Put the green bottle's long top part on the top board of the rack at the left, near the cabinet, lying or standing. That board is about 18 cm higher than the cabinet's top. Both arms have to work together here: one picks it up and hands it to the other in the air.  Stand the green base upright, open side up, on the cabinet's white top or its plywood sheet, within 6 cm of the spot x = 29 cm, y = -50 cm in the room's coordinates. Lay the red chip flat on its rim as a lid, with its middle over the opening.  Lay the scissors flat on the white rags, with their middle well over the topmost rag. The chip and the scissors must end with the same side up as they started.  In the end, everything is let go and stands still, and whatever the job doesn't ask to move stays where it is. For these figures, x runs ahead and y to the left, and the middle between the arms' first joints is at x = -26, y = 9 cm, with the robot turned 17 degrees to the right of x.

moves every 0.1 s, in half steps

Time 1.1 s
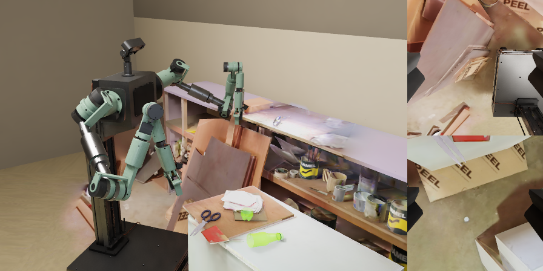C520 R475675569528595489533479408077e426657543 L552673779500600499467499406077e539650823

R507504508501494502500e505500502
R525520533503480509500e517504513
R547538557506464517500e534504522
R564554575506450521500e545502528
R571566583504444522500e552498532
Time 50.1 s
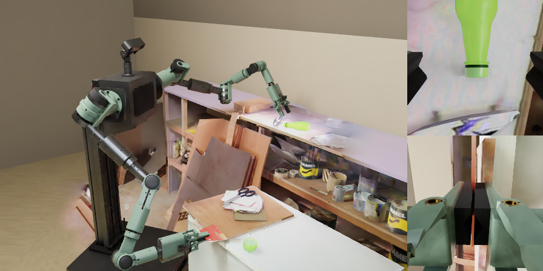C520 R503718569587501549500600500002e449667580 L625663786542584466437500422075e536633852

R503442501
R505484502
hold
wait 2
R512504493500502500499e502498499
R547512472498508501499e502496493
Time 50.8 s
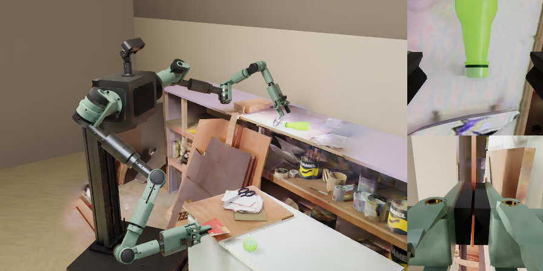C520 R507714567588500548500600499002e453663581 L625663786542584466437500422075e536633852

R585518447496514501499e502492489
R610514430497518499499e502490482
R614504426499520498499e499490481
R599494434502520499499e503490484
R565492457504512499499e501492491
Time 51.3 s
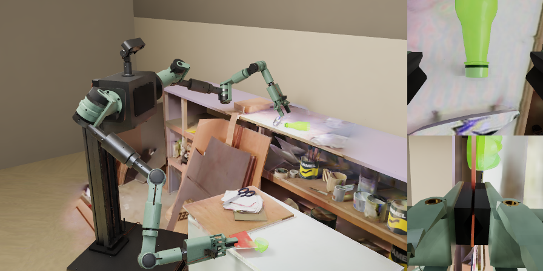C520 R533716551594501534500600499002e454661578 L625663786542584466437500422075e536633852

R524494483e498498494
R502498495
hold
hold
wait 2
R502500495498502501499e500502504
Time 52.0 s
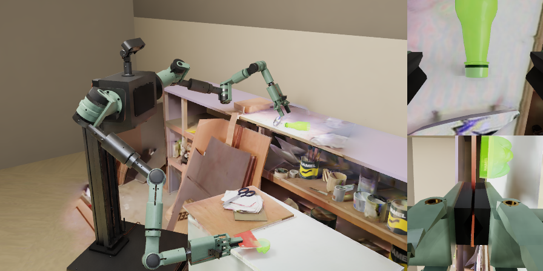C520 R535715550594499533501600500002e454661577 L625663786542584466437500422075e536633852

R511502483494504502499e496510512
R521502475494506502499e488522519
R527500475494508502499e482530528
R533498486496506500499e478536534
R536494500501504497499e474536533
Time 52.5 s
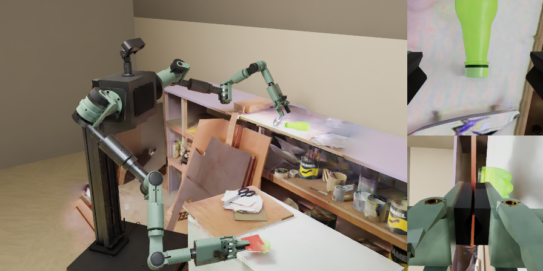C520 R542714544596501527500600496002e450667583 L625663786542584466437500422075e536633852

R533496515506504498499e476532534
R527498522506502498499e481526530
R517500517e487516517
R505502507e494506507
hold
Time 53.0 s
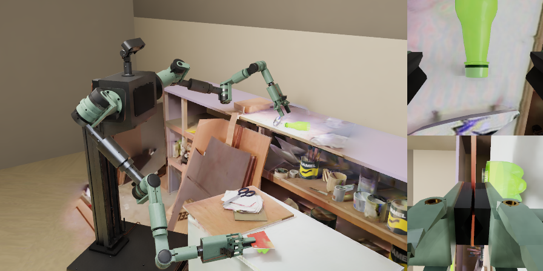C520 R547714548597499526501600499002e446672588 L625663786542584466437500422075e536633852

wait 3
R500502500
R500504500
R500506500
R500506500
R500504500
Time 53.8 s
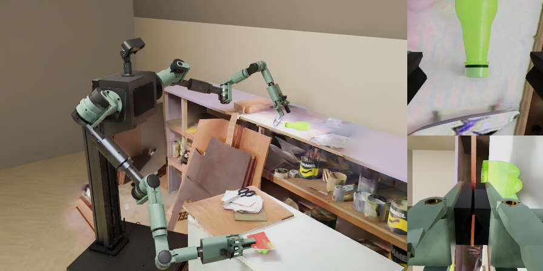C520 R547715548597499526501600499002e446673588 L625663786542584466437500422075e536633852

R500504500
R500506500
R500506500
R500506500
R500506500
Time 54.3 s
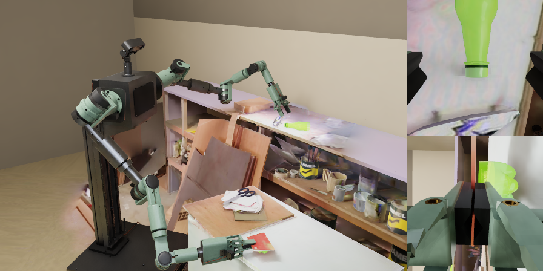C520 R547716548597499526501600499001e445673587 L625663786542584466437500422075e536633852

R500504500
R500504500
R499506498
R500506500
R500506500
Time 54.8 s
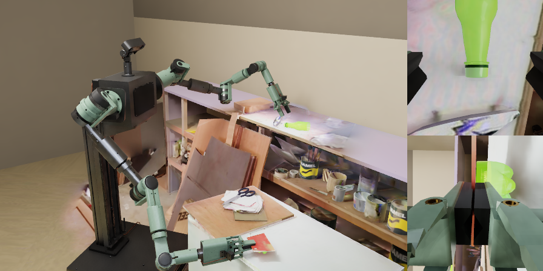C520 R547717548597499526502600500001e444673586 L625663786542584466437500422075e536633852

R500500500
R500500500
hold
hold
R500502500500500500514
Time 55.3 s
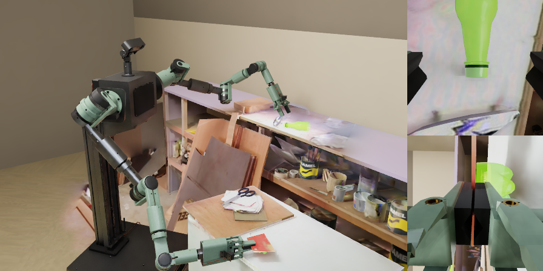C520 R547717547597499526501600500002e444673586 L625663786542584466437500422075e536633852

R500502500500500500513
R500502500500500500511
hold
hold
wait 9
R465504487e492506503
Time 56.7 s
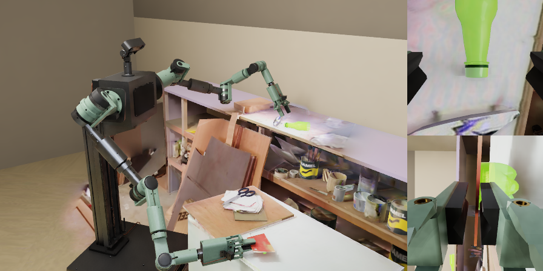C520 R546716547596498526502600500010e443674585 L625663786542584466437500422075e536633852

R399498469e480518509
R388494473e477522513
R442496487e488512509
R489500500
hold
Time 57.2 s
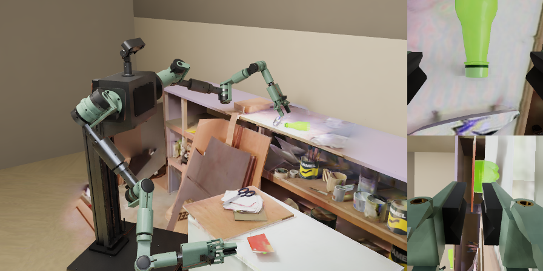C520 R529717542597500525500600499013e440677586 L625663786542584466437500422075e536633852

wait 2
R513500500500500500511
R524500495500500500511
R526498495500500500508
R525498493
R522500496
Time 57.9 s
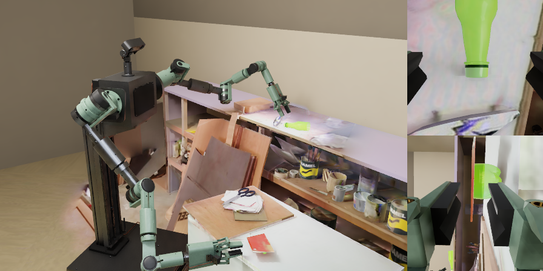C520 R535717542597500526500600500023e441675585 L625663786542584466437500422075e536633852

R518500496
R516500496
R514500497
R514500497
R514498497
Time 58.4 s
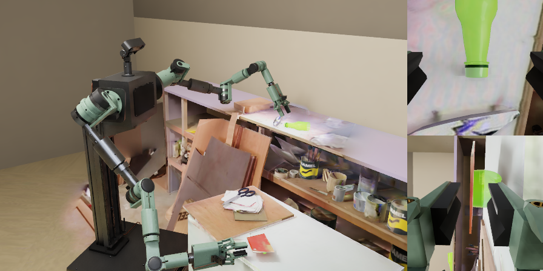C520 R539717541597500526500600500023e441674582 L625663786542584466437500422075e536633852

R512498498
R512500498
R510500498
R508500497
R508500497
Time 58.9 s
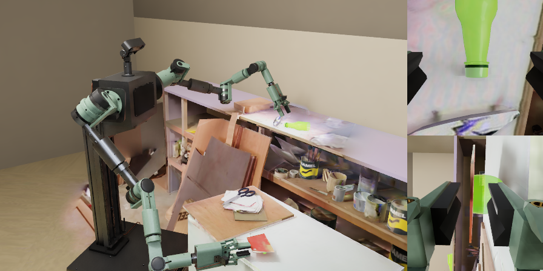C520 R542717541597500526500600499023e441674581 L625663786542584466437500422075e536633852

R506500500
R506500500
R506500498
R506500498
R506500498
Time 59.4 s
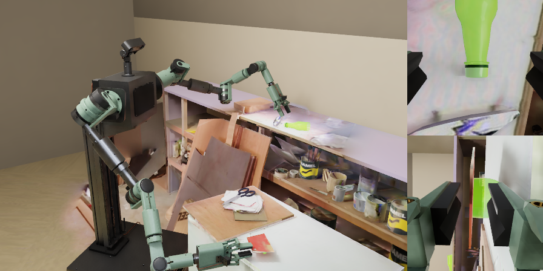C520 R544717541597500526500600499023e441673579 L625663786542584466437500422075e536633852

R504500499
R504500499
R504500500
R504500499
R504500499
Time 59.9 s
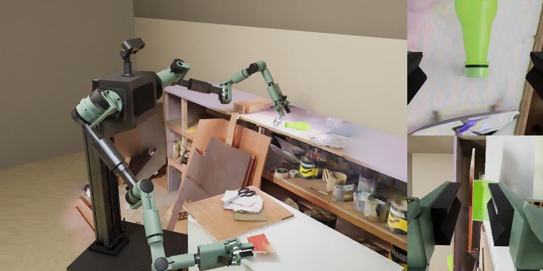C520 R545717541597500526500600500023e440673579 L625663786542584466437500422075e536633852

R504500499
R504500500
R506500498
R504500499
hold
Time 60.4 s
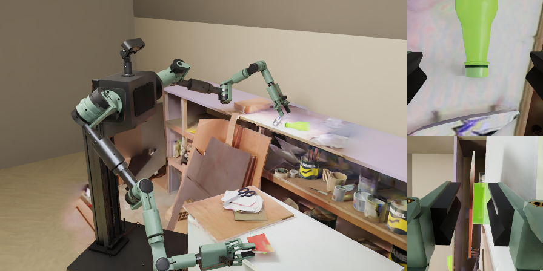C520 R546717540597500526500600499023e440673578 L625663786542584466437500422075e536633852

hold
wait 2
R500496500
R500492500
R501494502500500500477
R501498502501500502477
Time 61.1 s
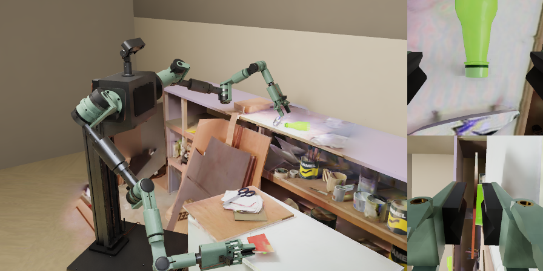C520 R546716540597500525500600499013e441672578 L625663786542584466437500422075e536633852

R501500502501500502488
hold
hold
hold
R500494500
R499490498
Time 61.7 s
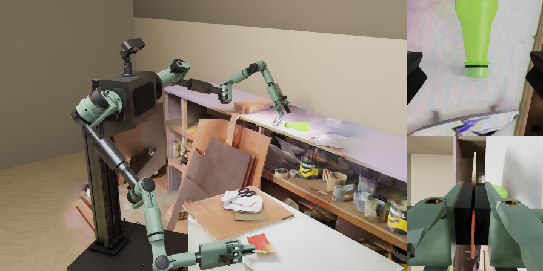C520 R546716540597501525499600499002e442672579 L625663786542584466437500422075e536633852

R503492501
R505498502
R505500502
R505500502
R505500502
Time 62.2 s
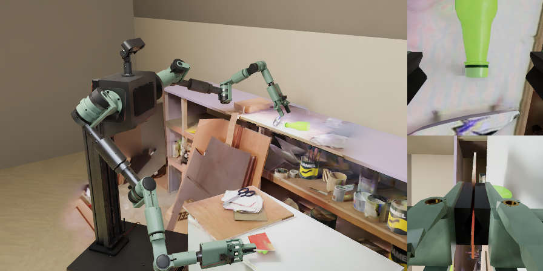C520 R547715540597501525499600499002e443672580 L625663786542584466437500422075e536633852

R505500502
R504500500
R505500502
R505500502
hold
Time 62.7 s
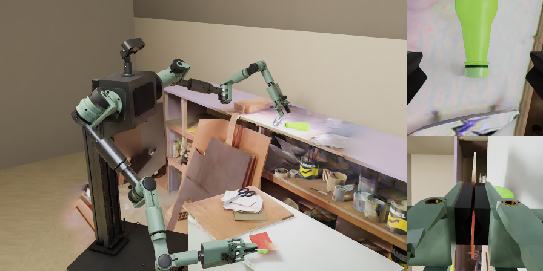C520 R548715540597501525500600499002e443672580 L625663786542584466437500422075e536633852

R503500501
R505500502
hold
hold
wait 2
R500502500
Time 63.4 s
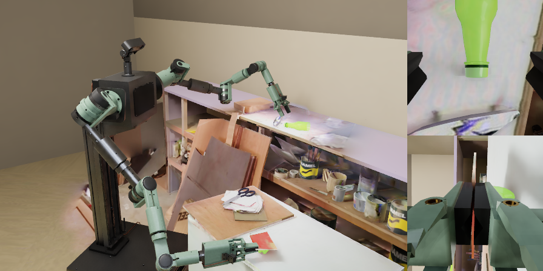C520 R549715541597501525500600499002e443671580 L625663786542584466437500422075e536633852

R499504498
R499504498
R500504500
R500506500
R500506500
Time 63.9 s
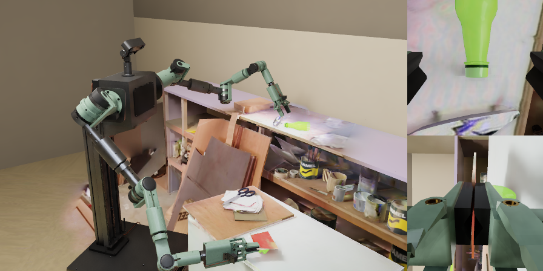C520 R550715542597500526500600499002e443671579 L625663786542584466437500422075e536633852

R499506498
R499504498
R499504498
R500506500
R500506500
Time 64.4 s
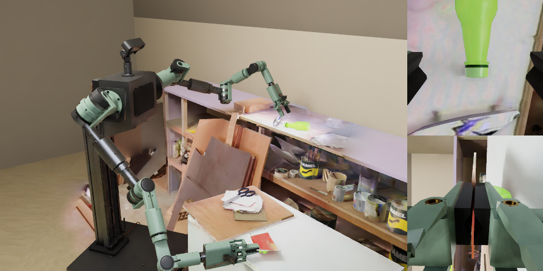C520 R550716542597500526500600500002e442672578 L625663786542584466437500422075e536633852

R500504500
R498504501
R498506501
R500500500
R500500500
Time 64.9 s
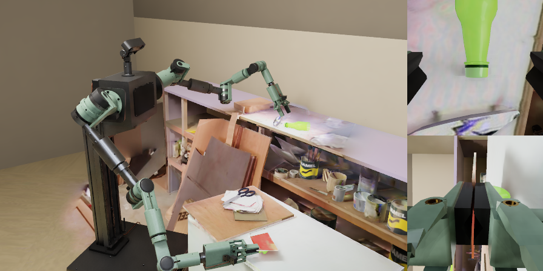C520 R549716541597500526501600500001e441672577 L625663786542584466437500422075e536633852

hold
hold
R500502500500500500521
R500500500500500500521
R500500500500500500517
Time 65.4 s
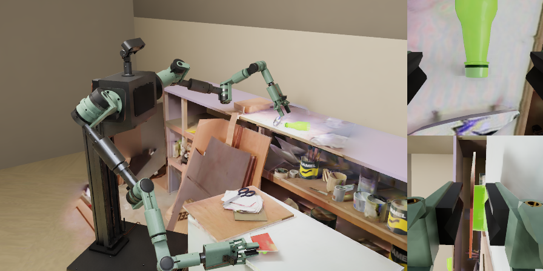C520 R549717541597500526500600499020e441672577 L625663786542584466437500422075e536633852

hold
hold
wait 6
R478502493e496504501
R432500478e488512509
R401498475e481520513
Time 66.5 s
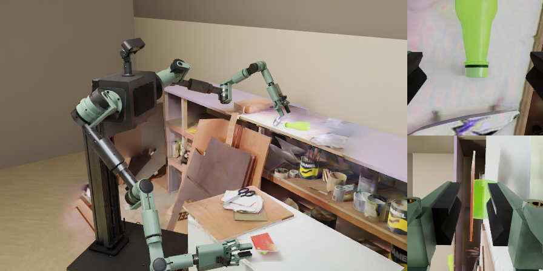C520 R543717540597500526500600500022e440673578 L625663786542584466437500422075e536633852

R417498482e483516511
R464500494e492508503
R493500498
hold
hold
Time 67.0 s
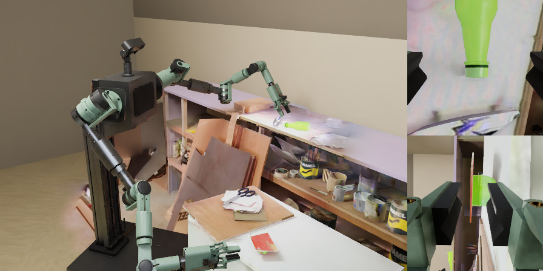C520 R532717536597501525500600499022e438676579 L625663786542584466437500422075e536633852

hold
hold
hold
hold
hold
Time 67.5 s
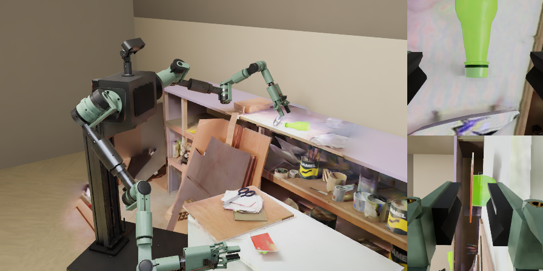C520 R532717536597501525500600499022e438676579 L625663786542584466437500422075e536633852

hold
hold
hold
hold
hold
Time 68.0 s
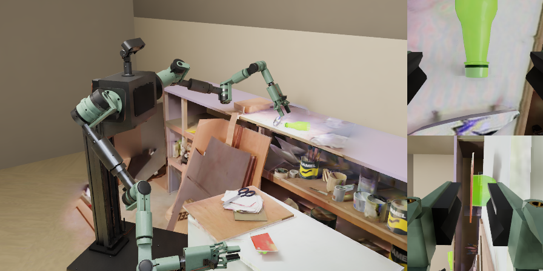C520 R532717536597501525500600499022e438676579 L625663786542584466437500422075e536633852

done
